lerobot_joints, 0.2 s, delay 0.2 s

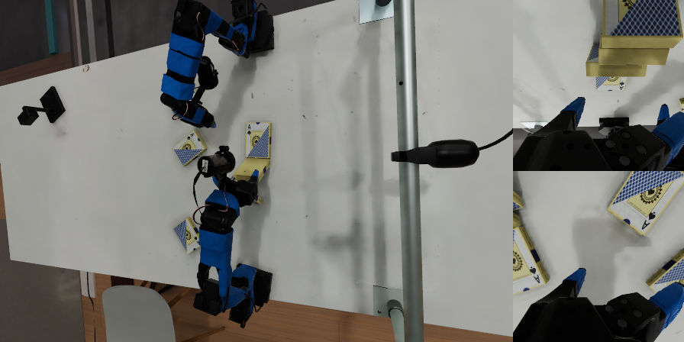R joints 28 3 10 66 -83, 104 -104 69, 8 17 -98, 93 -36 2, 85. L joints 0 16 -21 68 96, -29 15 119, -6 -46 -89, 100 -7 -3, 84. Camera -251 -32 645, 36 7 -93, -93 -1 -36
{"right_j1.pos": 28.5, "right_j2.pos": 3.5, "right_j3.pos": 9.7, "right_j4.pos": 66.0, "right_j5.pos": -82.9, "right_grip.pos": 74, "left_j1.pos": -0.4, "left_j2.pos": 15.6, "left_j3.pos": -21.4, "left_j4.pos": 68.1, "left_j5.pos": 96.4, "left_grip.pos": 74}

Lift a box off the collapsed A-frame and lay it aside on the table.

{"right_j1.pos": 23.7, "right_j2.pos": 5.1, "right_j3.pos": 6.7, "right_j4.pos": 69.4, "right_j5.pos": -98.7, "right_grip.pos": 74, "left_j1.pos": 0.3, "left_j2.pos": 20.6, "left_j3.pos": -21.8, "left_j4.pos": 67.8, "left_j5.pos": 97.5, "left_grip.pos": 75}
